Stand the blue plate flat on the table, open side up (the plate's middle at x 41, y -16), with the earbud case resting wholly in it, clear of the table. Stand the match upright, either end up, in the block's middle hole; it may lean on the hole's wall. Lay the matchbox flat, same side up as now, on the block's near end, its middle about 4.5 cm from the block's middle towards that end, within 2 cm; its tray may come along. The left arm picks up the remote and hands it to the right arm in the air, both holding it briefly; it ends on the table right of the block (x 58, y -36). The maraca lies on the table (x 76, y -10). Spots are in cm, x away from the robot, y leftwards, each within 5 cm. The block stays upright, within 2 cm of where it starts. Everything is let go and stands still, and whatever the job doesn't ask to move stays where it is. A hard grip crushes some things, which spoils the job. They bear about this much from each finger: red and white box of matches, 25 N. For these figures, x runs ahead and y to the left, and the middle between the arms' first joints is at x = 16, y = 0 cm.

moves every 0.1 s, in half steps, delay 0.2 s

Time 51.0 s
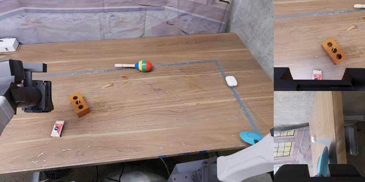C551 R612667325521523595496597478004 L423647345501578563600500499032

R481456536483498532500
R463448549467484532500
R445434561453472530497
R417434573442458526497
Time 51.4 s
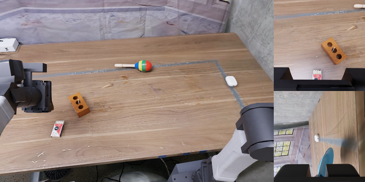C551 R610658331518530594495595470003 L423647345501578563600500499032

R395446572434454525497
R376472561426452526497
R372492546420452523497
R377504527417452512497
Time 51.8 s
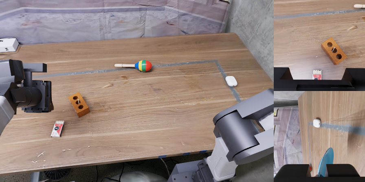C551 R600645346493554584507584447003 L423647345501578563600500499032

R385512514415450504497
R396518495416450492497
R404516482420448480497
R416514468428448469497
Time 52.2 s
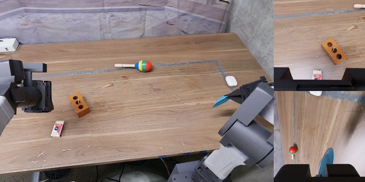C551 R580642356471579554531561428003 L423647345501578563600500499032

R427512461435446462497
R443516461444446453497
R455518463451444446497
R462518456462444440497
